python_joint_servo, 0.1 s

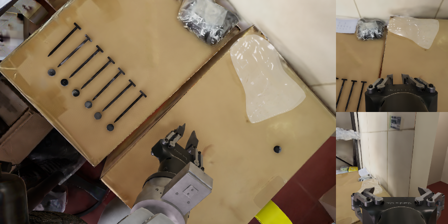R joints -104 59 70 135 42 -33 -22, 420 -334 205, 93 27 -25, 27 -96 0, 102. L joints 133 55 -79 -106 -128 25 -24, 528 30 89, 41 -33 -85, -62 -79 0, 22. Camera 596 150 729, -5 -12 -99, 1 -99 12
right.servo_j([-1.822, 1.023, 1.230, 2.350, 0.736, -0.581, -0.390])
right.gripper.move(0.102)
left.servo_j([2.315, 0.962, -1.375, -1.858, -2.236, 0.443, -0.413])
left.gripper.move(0.022)

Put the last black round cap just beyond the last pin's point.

left.servo_j([2.325, 1.119, -1.431, -1.861, -2.415, 0.394, -0.544])
